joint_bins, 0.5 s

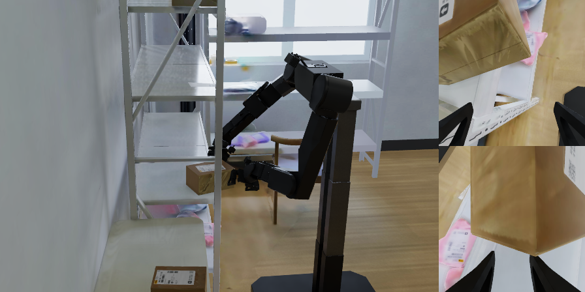R joints -22 59 61 -58 32 3 -45, 361 -422 110, 36 62 -69, 70 30 64, 38. L joints 15 3 -73 73 -12 -2 -39, 270 -205 101, 45 -55 -70, -89 -20 -41, 92. Camera 554 1788 1030, -9 -93 -34, -100 10 0

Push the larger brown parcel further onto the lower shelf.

168 151 125 92 105 106 159 24 144 84 165 175 231 63 44 238
